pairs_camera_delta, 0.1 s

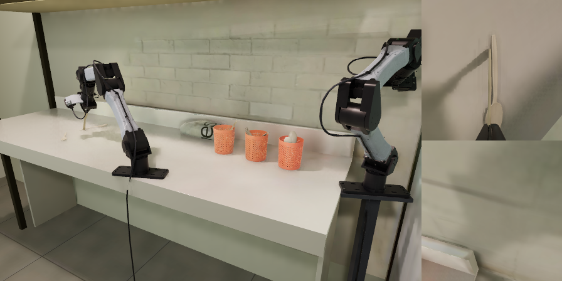R 607 -185 1045, 16 23 96, 98 6 -18, 98. L -635 -150 1516, -37 60 71, -49 -78 40, 1. Camera 478, -1 -94 -33

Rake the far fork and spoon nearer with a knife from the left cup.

R: position x=+0 y=+0 z=+0 grip=+1 | L: position x=-10 y=-1 z=+25 rotation rx=+2.5 ry=-0.4 rz=+1.0 grip=-1
